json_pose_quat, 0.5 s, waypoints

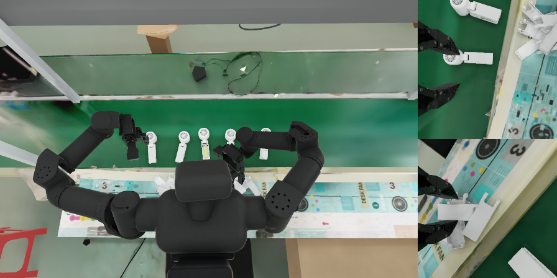R 161 -158 55, -42 -13 -90, 60 -78 -17, 46. L 351 333 138, 2 8 -100, -19 98 7, 62. Camera -36 -31 1323, 33 1 -94, 0 -100 -1
{"right": {"position": [0.161, -0.158, 0.055], "rotation": [0.010, -0.916, -0.330, 0.226], "gripper": 0.046}, "left": {"position": [0.351, 0.333, 0.138], "rotation": [0.014, -0.095, 0.995, 0.039], "gripper": 0.062}}

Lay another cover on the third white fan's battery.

{"right": {"position": [0.155, -0.160, 0.043], "rotation": [0.011, -0.916, -0.329, 0.229], "gripper": 0.044}, "left": {"position": [0.351, 0.332, 0.138], "gripper": 0.063}}
